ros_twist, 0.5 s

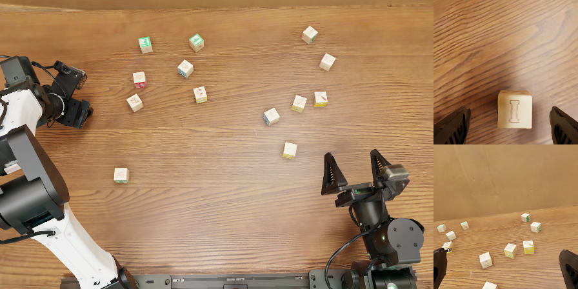R 246 -223 202, 99 16 -5, 14 -97 -21, 98. L 443 396 42, 40 -16 -90, -41 -91 -2, 66. Camera 38 53 907, 32 -1 -95, -2 -100 0

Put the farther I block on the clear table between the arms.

right_twist: {linear: {x: 0.000, y: 0.000, z: 0.000}, angular: {x: 0.00, y: 0.00, z: 0.00}}
right_gripper: {position: 0.098}
left_twist: {linear: {x: 0.002, y: 0.000, z: -0.025}, angular: {x: -0.01, y: 0.00, z: 0.00}}
left_gripper: {position: 0.066}
